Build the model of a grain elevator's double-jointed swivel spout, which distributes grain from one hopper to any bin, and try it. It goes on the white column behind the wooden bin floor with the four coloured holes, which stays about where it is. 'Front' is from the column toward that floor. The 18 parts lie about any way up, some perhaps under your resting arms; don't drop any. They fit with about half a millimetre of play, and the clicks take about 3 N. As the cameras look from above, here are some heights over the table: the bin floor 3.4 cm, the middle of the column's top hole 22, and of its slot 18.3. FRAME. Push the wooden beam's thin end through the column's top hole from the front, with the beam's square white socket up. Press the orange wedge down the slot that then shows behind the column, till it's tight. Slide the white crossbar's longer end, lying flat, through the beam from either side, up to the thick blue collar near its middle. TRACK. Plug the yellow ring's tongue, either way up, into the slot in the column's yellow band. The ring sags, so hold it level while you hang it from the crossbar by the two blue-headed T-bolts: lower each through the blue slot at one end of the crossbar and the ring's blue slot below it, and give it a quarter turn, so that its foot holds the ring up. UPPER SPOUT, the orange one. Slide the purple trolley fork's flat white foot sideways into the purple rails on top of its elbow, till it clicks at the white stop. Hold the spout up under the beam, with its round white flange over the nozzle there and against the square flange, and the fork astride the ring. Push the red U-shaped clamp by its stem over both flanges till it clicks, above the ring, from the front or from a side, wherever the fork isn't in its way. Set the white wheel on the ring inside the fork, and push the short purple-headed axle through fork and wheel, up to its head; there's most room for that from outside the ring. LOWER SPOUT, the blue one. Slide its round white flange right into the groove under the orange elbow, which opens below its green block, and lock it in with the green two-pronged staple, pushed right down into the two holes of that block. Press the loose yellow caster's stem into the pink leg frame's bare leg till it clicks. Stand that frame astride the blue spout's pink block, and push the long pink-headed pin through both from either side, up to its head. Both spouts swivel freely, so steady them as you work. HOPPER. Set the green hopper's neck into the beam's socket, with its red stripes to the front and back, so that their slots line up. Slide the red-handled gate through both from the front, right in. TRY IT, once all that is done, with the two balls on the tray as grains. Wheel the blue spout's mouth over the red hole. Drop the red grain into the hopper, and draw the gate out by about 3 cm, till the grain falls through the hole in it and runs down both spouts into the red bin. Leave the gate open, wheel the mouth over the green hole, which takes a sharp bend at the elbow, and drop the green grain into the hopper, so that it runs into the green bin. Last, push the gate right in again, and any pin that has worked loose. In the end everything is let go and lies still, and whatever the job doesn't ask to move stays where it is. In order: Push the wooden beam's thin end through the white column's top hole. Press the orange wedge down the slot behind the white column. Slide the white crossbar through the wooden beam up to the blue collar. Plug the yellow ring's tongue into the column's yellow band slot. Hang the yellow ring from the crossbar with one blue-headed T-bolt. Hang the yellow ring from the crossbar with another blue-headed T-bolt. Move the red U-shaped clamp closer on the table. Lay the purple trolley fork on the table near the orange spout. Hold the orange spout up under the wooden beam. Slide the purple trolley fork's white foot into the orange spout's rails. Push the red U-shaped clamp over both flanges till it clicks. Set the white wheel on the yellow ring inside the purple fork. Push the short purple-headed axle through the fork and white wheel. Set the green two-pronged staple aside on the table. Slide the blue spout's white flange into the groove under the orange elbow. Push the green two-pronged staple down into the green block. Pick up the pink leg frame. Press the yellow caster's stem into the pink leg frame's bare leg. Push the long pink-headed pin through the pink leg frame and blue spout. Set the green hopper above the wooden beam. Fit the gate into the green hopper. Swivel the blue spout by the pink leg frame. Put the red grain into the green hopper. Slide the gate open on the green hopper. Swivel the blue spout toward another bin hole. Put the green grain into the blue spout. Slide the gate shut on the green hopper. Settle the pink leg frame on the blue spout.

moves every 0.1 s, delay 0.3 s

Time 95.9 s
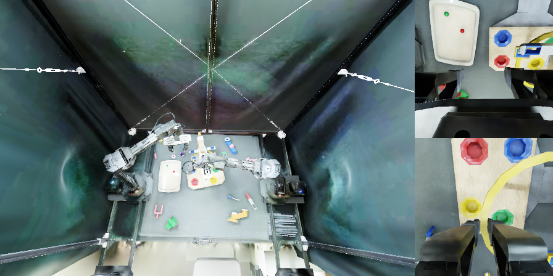C564 R507765321502600500520500402007 L466745343502597476401498484053

R500499504
R500500505
R499500504
R499501504
R499502503
